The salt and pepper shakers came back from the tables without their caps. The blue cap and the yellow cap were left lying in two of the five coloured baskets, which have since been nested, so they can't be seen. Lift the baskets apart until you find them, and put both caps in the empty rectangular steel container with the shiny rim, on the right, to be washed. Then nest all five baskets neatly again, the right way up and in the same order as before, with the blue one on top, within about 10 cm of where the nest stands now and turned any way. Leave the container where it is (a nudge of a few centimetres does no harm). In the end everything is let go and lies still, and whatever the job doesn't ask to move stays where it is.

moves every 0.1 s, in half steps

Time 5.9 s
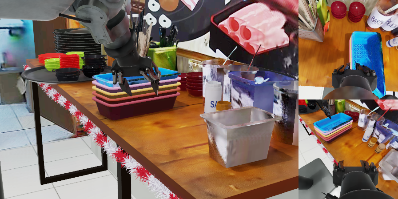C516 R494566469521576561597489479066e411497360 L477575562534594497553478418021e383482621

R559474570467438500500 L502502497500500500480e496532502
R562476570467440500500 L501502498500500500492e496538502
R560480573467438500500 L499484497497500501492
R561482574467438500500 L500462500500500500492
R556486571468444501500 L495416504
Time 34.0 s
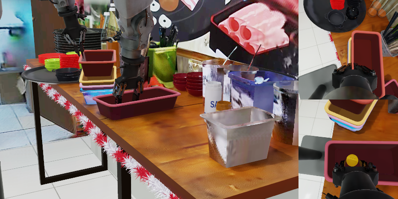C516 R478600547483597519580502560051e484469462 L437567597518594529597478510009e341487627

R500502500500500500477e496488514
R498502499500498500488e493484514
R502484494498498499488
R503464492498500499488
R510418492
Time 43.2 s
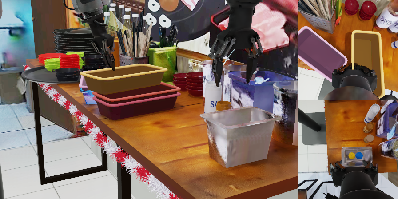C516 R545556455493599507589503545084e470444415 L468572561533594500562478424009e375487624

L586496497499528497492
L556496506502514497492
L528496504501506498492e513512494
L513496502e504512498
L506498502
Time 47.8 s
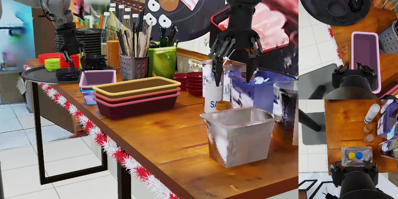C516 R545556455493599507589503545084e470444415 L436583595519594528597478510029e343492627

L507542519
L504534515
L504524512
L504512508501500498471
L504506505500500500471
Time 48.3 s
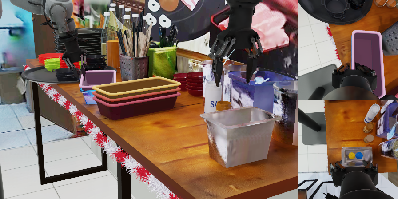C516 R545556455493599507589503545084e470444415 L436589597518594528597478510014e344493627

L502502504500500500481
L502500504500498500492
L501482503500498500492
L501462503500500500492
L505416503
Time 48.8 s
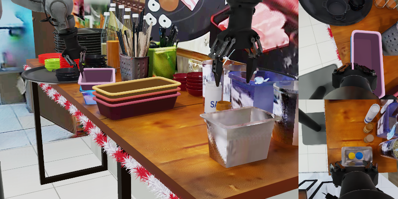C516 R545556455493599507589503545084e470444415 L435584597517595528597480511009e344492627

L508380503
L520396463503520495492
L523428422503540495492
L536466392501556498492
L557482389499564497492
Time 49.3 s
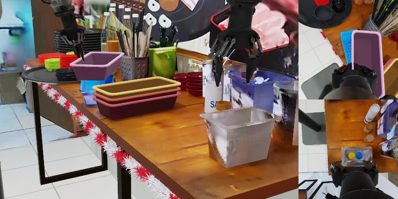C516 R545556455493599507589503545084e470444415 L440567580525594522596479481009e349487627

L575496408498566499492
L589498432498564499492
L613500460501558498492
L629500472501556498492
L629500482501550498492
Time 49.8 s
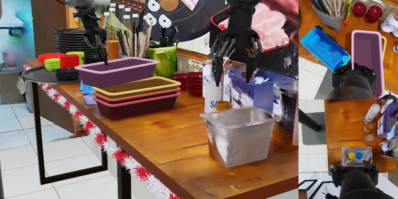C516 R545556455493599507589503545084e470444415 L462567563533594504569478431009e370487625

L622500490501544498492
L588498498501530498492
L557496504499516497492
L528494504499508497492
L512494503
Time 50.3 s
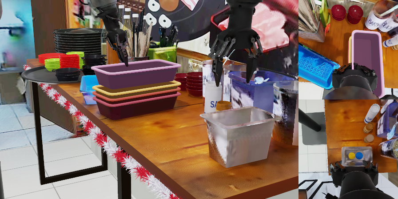C516 R545556455493599507589503545084e470444415 L476568561533594496553478418009e381487622

L506496502
L506496502
L506496502
L504496501
L503496499
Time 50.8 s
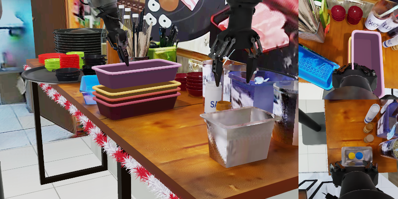C516 R545556455493599507589503545084e470444415 L476568561534594496553478418009e381487622

L502498501
hold
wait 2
L500514500
L498530499
L494552498
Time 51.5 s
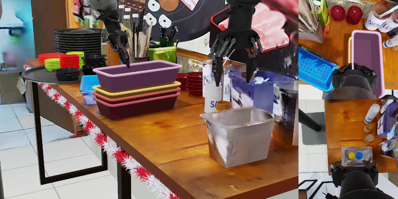C516 R545556455493599507589503545084e470444415 L477571562535594496552477418009e382488622

L492562497501498503492
L494550498
L495536497
L498518499500500500522
L496512499499500502522
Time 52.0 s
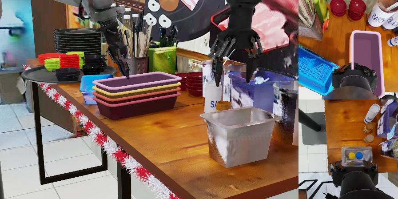C516 R545556455493599507589503545084e470444415 L477579561534594497553478418018e382491621

L491486499499500502518
L484468499499498502506
L463454516500484500500
L440452530500470500500
L418476544500454500500
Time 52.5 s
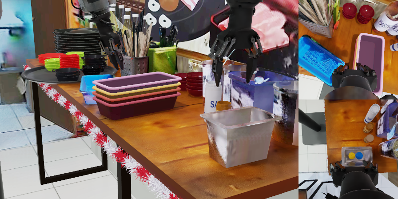C516 R545556455493599507589503545084e470444415 L469571567534594503567478429029e374489624

L410496553500444500500
L399518555499440502500
L400526554499440502500
L396538556499438502500
L399544558499438502500
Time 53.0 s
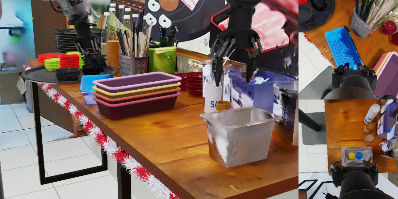C516 R545556455493599507589503545084e470444415 L449575584528593521594477476029e354490627

L404552551498444503500
L414552546498448503500
L437540530499464502500
L459528518499478502500
L479514506499490502500e493494500
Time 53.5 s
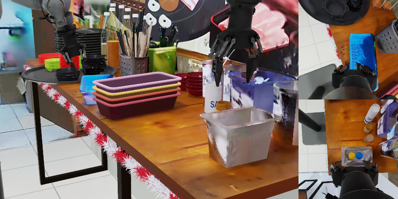C516 R545556455493599507589503545084e470444415 L436584595519594529597477510029e343492627

L488508499e500492500
L496502499
L497502498
L497502498
L495502497
L497502498
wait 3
L501512503
L501524506
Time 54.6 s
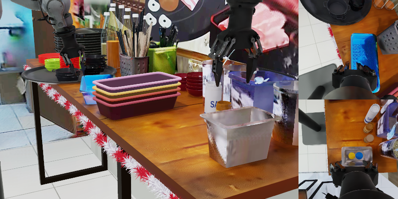C516 R545556455493599507589503545084e470444415 L435585595519594529597477511029e343492627

L503538509
L504544512
L502536511
L502526508
L502514504500500500471
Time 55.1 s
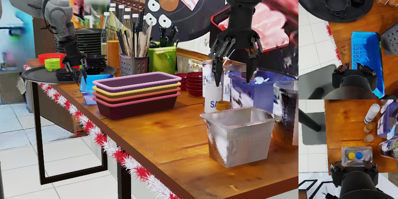C516 R545556455493599507589503545084e470444415 L436593597519594529597477511024e345494627

L501508503500500500471
L499504502500500500481
L499504502500500500492
L499486502499500502492
L499468502501500503492
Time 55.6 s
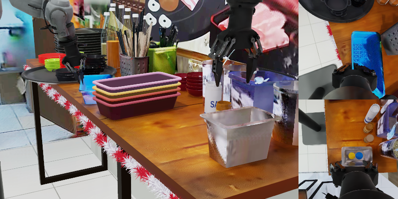C516 R545556455493599507589503545084e470444415 L436592597517594528597479511009e345493627

L503422502
L508388503
L511368498
L511366491
L521410447501526496492
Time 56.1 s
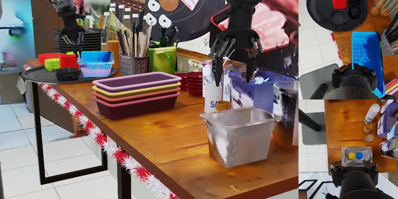C516 R545556455493599507589503545084e470444415 L436566595518594528598479508009e344486627

L529454409501552496492
L541486388498564499492
L562490395499564497492
L579496420501562498492
L590500444501560498492
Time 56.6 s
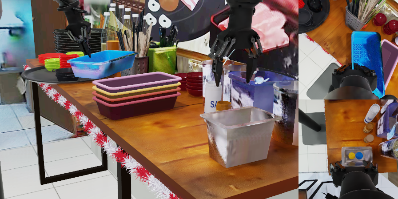C516 R545556455493599507589503545084e470444415 L448562569531594514586478454009e359485627

L613502467501556498492
L626504476500554500492
L623502485498546499492
L612502490498542499492
L579500497500528500492
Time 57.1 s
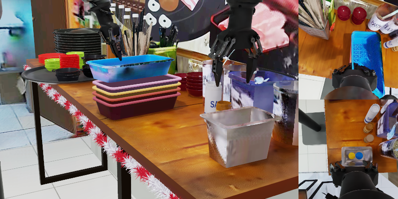C516 R545556455493599507589503545084e470444415 L471563562534594498558478422009e377484623

L552500501501516498492e535518487
L525498502501506498492e515518496
L509500501
L504498501
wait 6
L500514500
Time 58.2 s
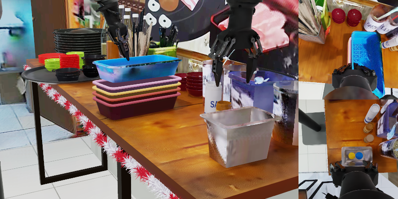C516 R545556455493599507589503545084e470444415 L477563562534594497553478418009e381487622

L498530499
L495548497
L495558497
L496548499
L496534499
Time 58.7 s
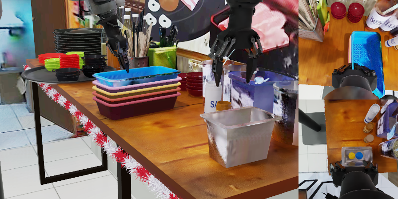C516 R545556455493599507589503545084e470444415 L477574561534594497553478418009e382491621

L500514500500500500522
L498508499499500502522
L494490501500500500518
L490476501500500500506
L477444502500500500540
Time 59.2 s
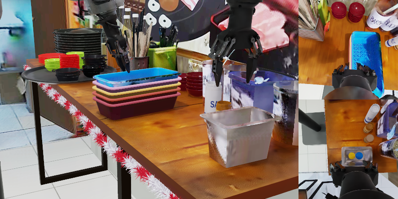C516 R545556455493599507589503545084e470444415 L476573561534594497554478419029e381491622

L466420504500500500540
L457418503501502498540
L452432504501502498522
L460456502500502500511
L473472501
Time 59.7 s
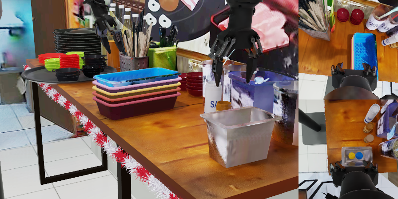C516 R545556455493599507589503545084e470444415 L466556563534594497554478419079e372484625

L486488500
L494496501
L497498501
hold
hold
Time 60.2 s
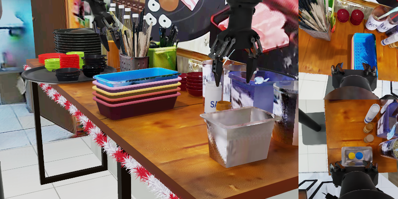C516 R545556455493599507589503545084e470444415 L465555563534594497554478418079e371484625

L496502499
L496502499
hold
hold
hold
hold
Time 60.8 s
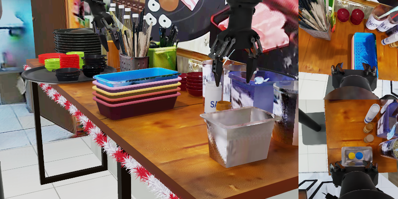C516 R545556455493599507589503545084e470444415 L465555563534594497553478418079e370484625

hold
hold
hold
hold
hold
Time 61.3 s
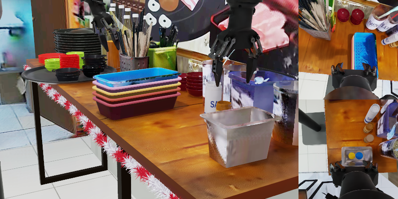C516 R545556455493599507589503545084e470444415 L465555563534594497553478418079e370484625

hold
hold
hold
hold
hold
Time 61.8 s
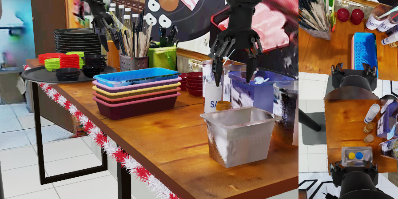C516 R545556455493599507589503545084e470444415 L465555563534594497553478418079e370484625

done
